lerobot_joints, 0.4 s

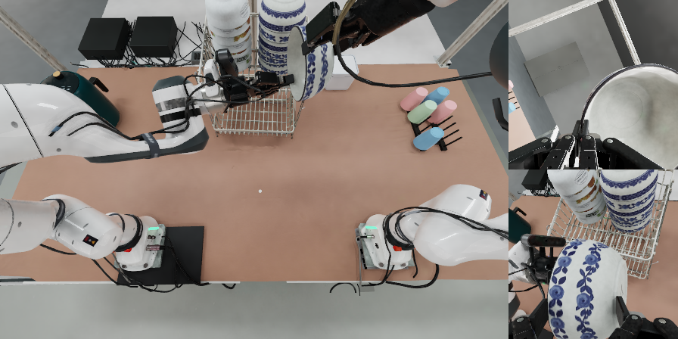R joints 45 -27 7 -104 1 111 38, 302 -110 655, 38 40 -83, 32 -90 -29, 76. L joints -28 -7 -22 -128 -137 125 74, 351 -71 531, 9 -98 19, -41 14 90, 5. Camera -55 18 936, 36 1 -93, -1 -100 -2
{"right_j1.pos": 44.6, "right_j2.pos": -27.3, "right_j3.pos": 7.2, "right_j4.pos": -103.5, "right_j5.pos": 0.7, "right_j6.pos": 110.6, "right_j7.pos": 37.8, "right_grip.pos": 85, "left_j1.pos": -27.6, "left_j2.pos": -6.8, "left_j3.pos": -22.0, "left_j4.pos": -128.1, "left_j5.pos": -136.6, "left_j6.pos": 124.6, "left_j7.pos": 74.0, "left_grip.pos": 5}

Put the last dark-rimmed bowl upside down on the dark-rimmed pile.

{"right_j1.pos": 44.8, "right_j2.pos": -27.4, "right_j3.pos": 7.0, "right_j4.pos": -103.8, "right_j5.pos": 0.7, "right_j6.pos": 110.7, "right_j7.pos": 37.8, "right_grip.pos": 41, "left_j1.pos": -27.6, "left_j2.pos": -6.9, "left_j3.pos": -22.2, "left_j4.pos": -128.1, "left_j5.pos": -136.9, "left_j6.pos": 124.8, "left_j7.pos": 74.4, "left_grip.pos": 44}
